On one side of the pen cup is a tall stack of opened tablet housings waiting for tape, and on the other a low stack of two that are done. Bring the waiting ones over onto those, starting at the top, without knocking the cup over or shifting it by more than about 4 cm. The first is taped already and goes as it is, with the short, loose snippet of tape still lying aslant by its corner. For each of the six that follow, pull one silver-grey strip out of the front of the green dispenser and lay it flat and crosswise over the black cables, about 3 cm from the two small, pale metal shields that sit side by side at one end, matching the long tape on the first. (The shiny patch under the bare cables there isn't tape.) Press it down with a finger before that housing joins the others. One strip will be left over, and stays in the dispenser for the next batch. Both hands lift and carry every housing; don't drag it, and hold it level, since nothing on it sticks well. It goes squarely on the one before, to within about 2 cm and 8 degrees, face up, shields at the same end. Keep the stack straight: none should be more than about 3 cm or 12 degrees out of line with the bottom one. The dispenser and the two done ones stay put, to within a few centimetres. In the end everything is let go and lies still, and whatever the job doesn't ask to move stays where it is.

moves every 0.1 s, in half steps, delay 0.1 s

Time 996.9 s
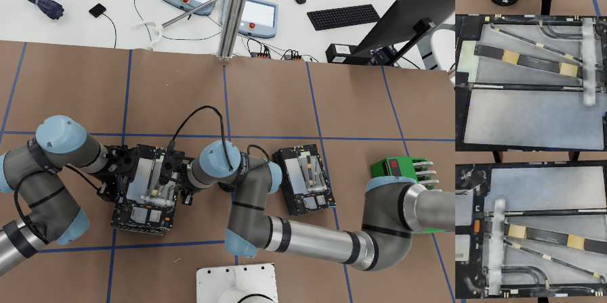C567 R499712299476597502512501599000 L457714303525597496490498401088

R444508487 L468514496
R456512490 L478516496
R466514490 L488518498
R478512492 L496518498
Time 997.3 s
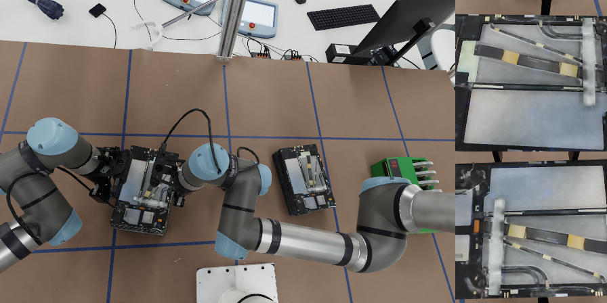C567 R493715298476597502513501599000 L452717303525597496489498401088

R484512492 L500516498
R490508492 L500516498
R494508492 L498514500
R500506492 L494512500
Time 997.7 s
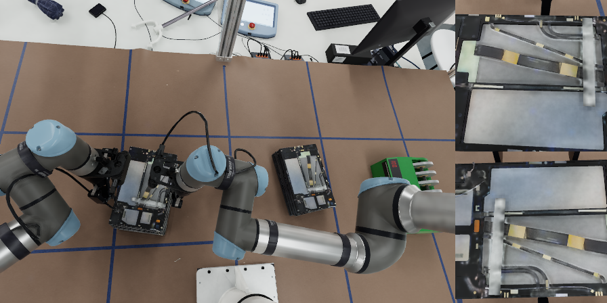C567 R493716298476597502513501599000 L451719303525597496489498401088

R506508492 L490510502
R512506490 L486506502
R516504492 L482504502
R518496492 L478494502
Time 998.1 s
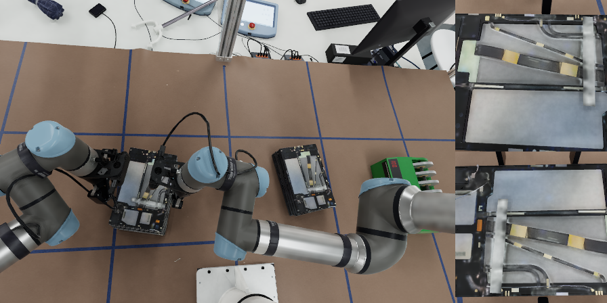C567 R493717298475597502513501599000 L451720303526597495488499401088

R518486492 L478484502
R516460494 L480458502
R516438494502500500500 L482434502502502500500
R528424500498512502524 L502412504
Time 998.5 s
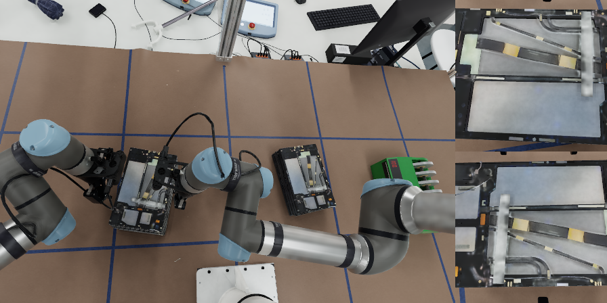C567 R495715297474597502512501599000 L449718303526597495488499401088

R540416504496526502524 L520398506
R562414509492538502524 L546388509
R578414511490544502524 L568380511
R574430509490540502510 L566396509
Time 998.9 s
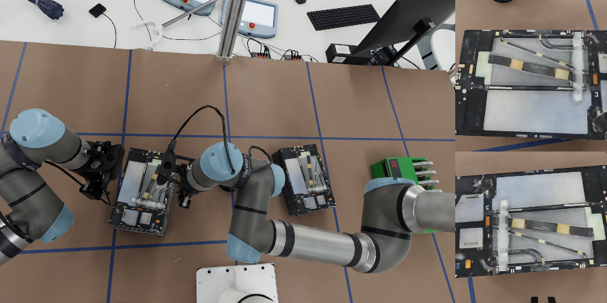C567 R499705297474596503521503598019 L451707303526597496487499401088

R564446509492532500500 L558416509
R552460507494526500500 L546434507
R542468506494520500500 L538448504
R538472504496518500500 L534454504
